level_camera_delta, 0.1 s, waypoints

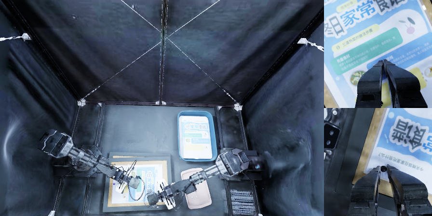R 27 1184 13, -31 94 -13, -39 0 92, 9. L -139 1182 85, 42 89 -18, -39 0 -92, 0. Camera 1238, 3 90 44, 100 -3 0

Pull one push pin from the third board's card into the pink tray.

R499492499502500497491 L494506504502500504500
